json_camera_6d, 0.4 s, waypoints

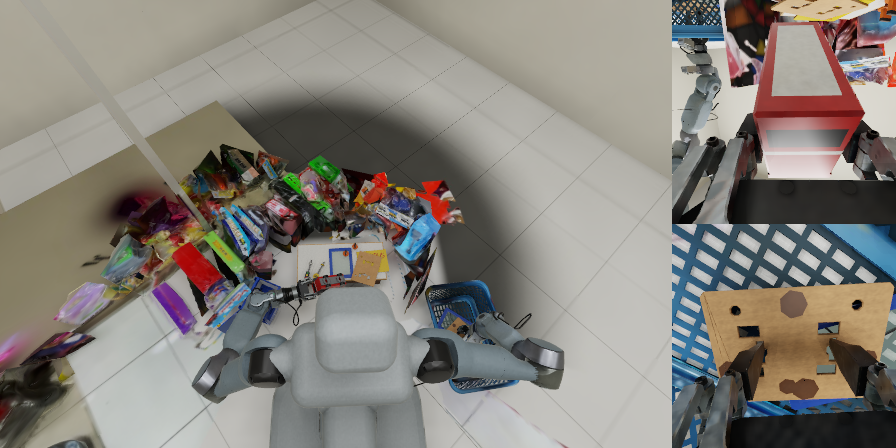R 604 543 1532, 0 47 88, -67 -65 35, 62. L -46 263 1418, 95 -23 21, -30 -84 45, 50. Camera 1647, -1 -47 -88
{"right": {"position": [0.604, 0.543, 1.532], "rotation": [-0.739, 0.595, -0.317, -0.674, -0.650, 0.351], "gripper": 0.062}, "left": {"position": [-0.046, 0.263, 1.418], "rotation": [-0.077, 0.489, 0.869, -0.302, -0.842, 0.447], "gripper": 0.050}}

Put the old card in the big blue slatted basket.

{"right": {"position": [0.606, 0.542, 1.537], "rotation": [-0.741, 0.594, -0.313, -0.672, -0.653, 0.351], "gripper": 0.057}, "left": {"position": [-0.046, 0.263, 1.418], "rotation": [-0.077, 0.489, 0.869, -0.302, -0.842, 0.447], "gripper": 0.009}}
